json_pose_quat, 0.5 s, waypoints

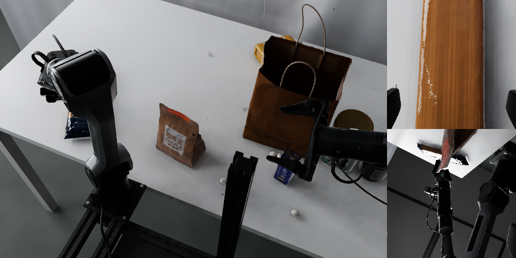R 162 -40 270, 4 93 -37, -92 -10 -37, 100. L 195 533 79, 43 25 -87, 52 -86 0, 99. Camera -323 -75 933, 52 25 -82, 43 -90 -1
{"right": {"position": [0.162, -0.040, 0.270], "rotation": [0.477, -0.681, 0.469, 0.298], "gripper": 0.100}, "left": {"position": [0.195, 0.533, 0.079], "rotation": [0.067, -0.931, -0.260, -0.249], "gripper": 0.099}}

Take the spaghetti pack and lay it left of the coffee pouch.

{"left": {"position": [0.194, 0.533, 0.099], "rotation": [0.068, -0.929, -0.260, -0.253], "gripper": 0.100}}
